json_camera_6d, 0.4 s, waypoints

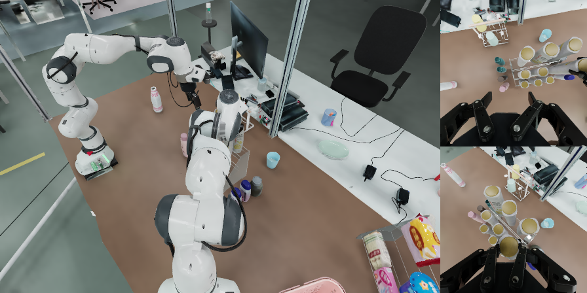R 38 -64 1215, 3 30 95, 100 4 -4, 43. L -130 -207 1271, 13 59 80, 50 65 -57, 88. Camera 1262, 0 -65 -76
{"right": {"position": [0.038, -0.064, 1.215], "rotation": [0.053, -0.952, 0.300, 0.998, 0.043, -0.040], "gripper": 0.043}, "left": {"position": [-0.130, -0.207, 1.271], "rotation": [0.854, -0.477, 0.210, 0.503, 0.651, -0.568], "gripper": 0.088}}

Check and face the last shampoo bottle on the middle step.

{"right": {"position": [0.039, -0.028, 1.257], "rotation": [0.257, -0.927, 0.274, 0.959, 0.211, -0.187], "gripper": 0.002}, "left": {"position": [-0.116, -0.240, 1.284], "rotation": [0.856, -0.470, 0.216, 0.501, 0.650, -0.571], "gripper": 0.088}}
